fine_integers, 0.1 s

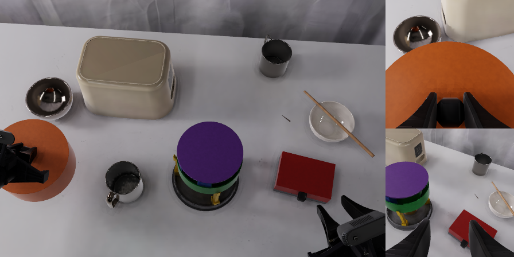R 187 -212 335, 79 33 -52, 42 -91 7, 36. L 304 376 203, 71 -10 -70, -20 -98 -7, 24. Camera 5 6 981, 43 3 -90, 7 -100 0
18716,-21214,33534,-25377,-6065,-14530,3642,30421,37587,20306,28633,-3392,12102,2373

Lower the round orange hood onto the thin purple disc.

18725,-21219,33529,-25389,-6058,-14530,3724,30894,32333,24224,28042,-5246,12600,4
